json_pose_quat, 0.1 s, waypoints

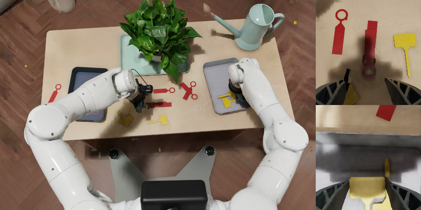R 507 -329 27, 3 -13 -99, -98 -21 -1, 47. L 458 92 74, 3 -31 -95, -99 -12 1, 47. Camera 74 30 1177, 31 0 -95, -1 -100 0
{"right": {"position": [0.507, -0.329, 0.027], "rotation": [0.039, 0.776, -0.627, 0.054], "gripper": 0.047}, "left": {"position": [0.458, 0.092, 0.074], "rotation": [0.106, 0.740, -0.655, 0.114], "gripper": 0.047}}

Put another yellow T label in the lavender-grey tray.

{"right": {"position": [0.506, -0.328, 0.020], "rotation": [0.041, 0.776, -0.627, 0.054], "gripper": 0.035}, "left": {"position": [0.457, 0.089, 0.074], "rotation": [0.106, 0.735, -0.660, 0.113]}}
